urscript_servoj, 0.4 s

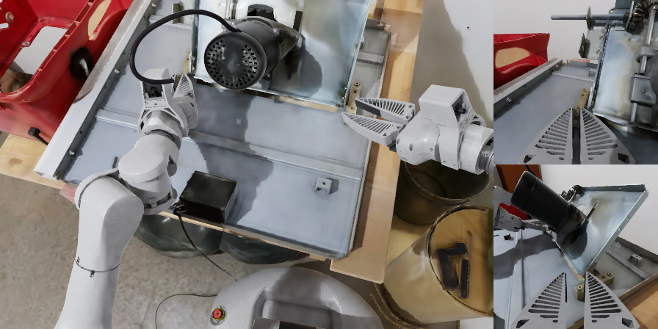R joints -35 -51 -32 -101 46 -36 33, 658 -54 203, 51 75 -42, 83 -56 0, 32. L joints 56 21 2 -116 -50 60 44, 711 318 182, 87 19 -45, 21 -98 0, 10. Camera 230 29 827, 42 15 -90, 17 -98 -9
servoj([-0.6147, -0.8878, -0.5546, -1.7580, 0.8070, -0.6292, 0.5778]) # right
rq_move(186) # right
servoj([0.9734, 0.3710, 0.0374, -2.0317, -0.8782, 1.0388, 0.7749]) # left
rq_move(233) # left

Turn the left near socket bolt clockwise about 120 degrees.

rq_move(183) # right
servoj([0.9889, 0.4325, 0.0146, -2.0380, -0.8993, 1.0420, 0.6838]) # left
rq_move(237) # left
